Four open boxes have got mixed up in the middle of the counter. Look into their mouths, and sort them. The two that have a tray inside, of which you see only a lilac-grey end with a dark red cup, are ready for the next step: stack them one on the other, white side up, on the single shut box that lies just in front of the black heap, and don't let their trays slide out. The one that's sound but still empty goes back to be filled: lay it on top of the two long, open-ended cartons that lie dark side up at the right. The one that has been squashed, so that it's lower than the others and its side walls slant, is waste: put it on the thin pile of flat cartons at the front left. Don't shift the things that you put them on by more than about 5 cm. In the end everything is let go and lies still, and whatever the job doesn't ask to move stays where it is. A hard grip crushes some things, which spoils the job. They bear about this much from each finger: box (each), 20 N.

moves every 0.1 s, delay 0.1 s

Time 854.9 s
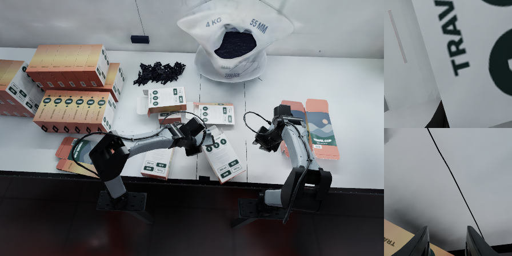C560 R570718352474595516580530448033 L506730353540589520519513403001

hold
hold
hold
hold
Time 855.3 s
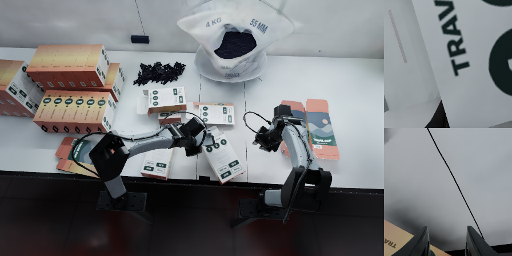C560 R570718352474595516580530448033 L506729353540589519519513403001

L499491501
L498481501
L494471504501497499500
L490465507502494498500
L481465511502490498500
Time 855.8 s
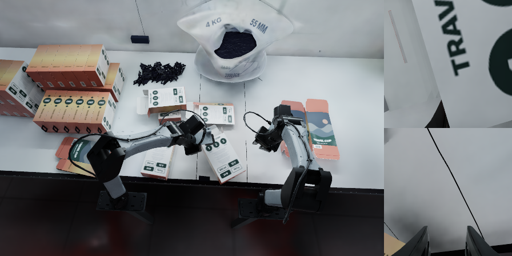C560 R570718352474595516580530448032 L505723352539590518518512402001

L474468516501486499500
L475477517501485500500
L472481520501483500500
L467483521501481501500
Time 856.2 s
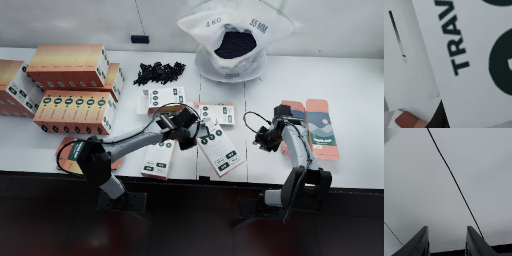C560 R570718352474595516580530448032 L499713354539589522527512404001

L464483522501480501500
L463483525502479500500
L461485526502478500500
L464490524501479501500
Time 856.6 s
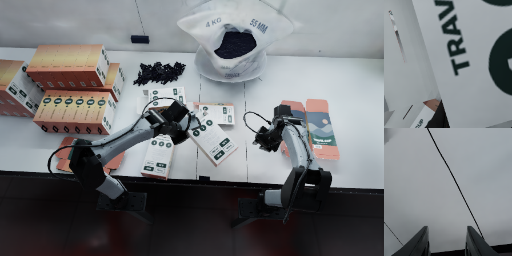C560 R570718352474595516580530448032 L489707359535589528543512410001

L463494525501478502500
L461498526501477501500
L464500524501480501500
L462501525501479502500
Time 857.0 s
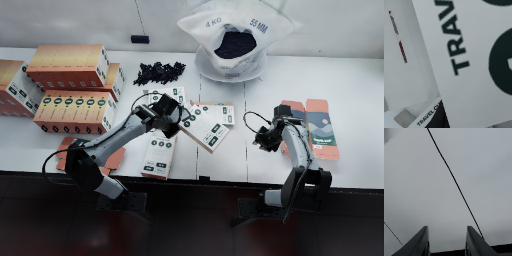C560 R570718352474595516580530448032 L479704366529589535559512420001

L460504526500478502500
L464505523500480503500
R489500501 L463505526500479503500
R478501501499499500500 L462505528500478503500
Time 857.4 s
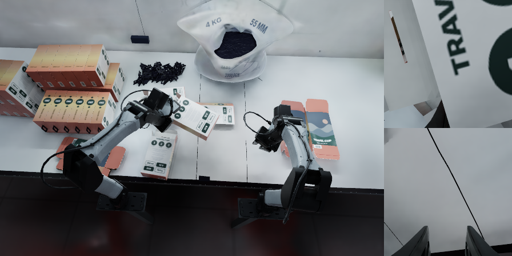C560 R570718352474595516579530447032 L469703373523589540573512432001

R476501501 L465505527500479502500
R470501500498499501500 L466509527499479503500
R464502501 L468512528497480503500
R458502502498499501500 L466512530497479504500
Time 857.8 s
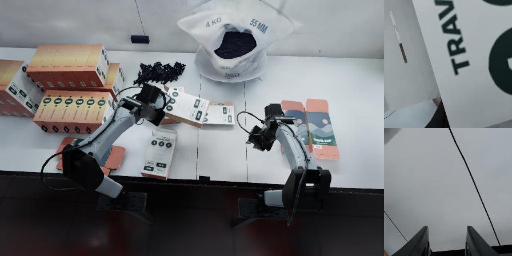C560 R562718353473595515581531450032 L461701380516588545584512446001

R457503502 L465512531498479504500
R458504504497501500500 L465511530498479504500
R457502507497501500500 L465512530498479503500
R471499508 L473512522498484503500
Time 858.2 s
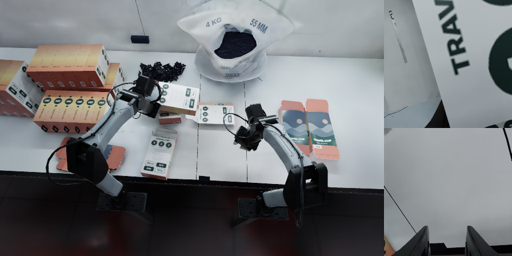C560 R547720353471595512583531453032 L453701389508588546592511461001

R469497511500502500500 L476512520498485504500
R464497511501501501500 L477511520498485504500
R455497512501499501500 L474511524498484504500
R469498509 L476513518498486504500
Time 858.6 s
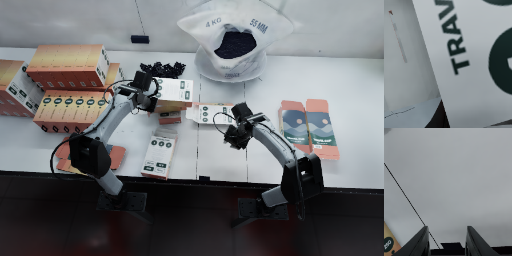C560 R536720354471595511583531454032 L448701395504588546595511472001

R468498511500501500500 L479514515498488504500
R464498512500500500500 L482514513498490504500
R454498513 L481514514498490504500
R467498510 L483514511498491504500
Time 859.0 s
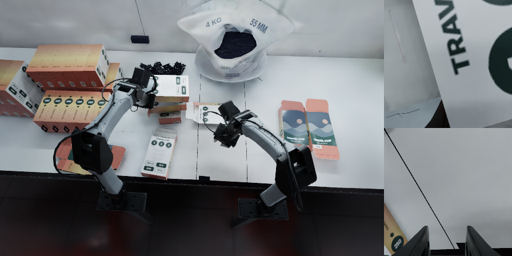C560 R526721357470595509584531455032 L445702398500588547597511479001

R467498511500500501500 L485517509498492504500
R463498513501499501500 L486519507498493504500
R454500513500498501500 L486521507498493504500
R466500509 L486522506497494504500
